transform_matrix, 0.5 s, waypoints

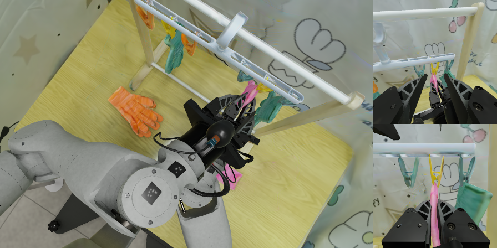R 576 -90 249, 100 3 2, 3 -99 -13, 5. L 511 -83 341, 89 -22 -40, -26 -96 -6, 44. Camera 373 -38 800, 9 6 -99, 56 -83 0
right matrix: -0.016 0.032 0.999 0.576 -0.128 -0.991 0.030 -0.090 0.992 -0.128 0.020 0.249; gripper: 0.005
left matrix: 0.370 -0.265 0.891 0.511 -0.162 -0.962 -0.219 -0.083 0.915 -0.063 -0.398 0.341; gripper: 0.044

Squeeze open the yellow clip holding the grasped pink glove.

right matrix: -0.024 -0.042 0.999 0.559 -0.131 -0.990 -0.044 -0.086 0.991 -0.132 0.018 0.248; gripper: 0.000
left matrix: 0.370 -0.265 0.891 0.511 -0.162 -0.962 -0.219 -0.083 0.915 -0.064 -0.399 0.341; gripper: 0.043
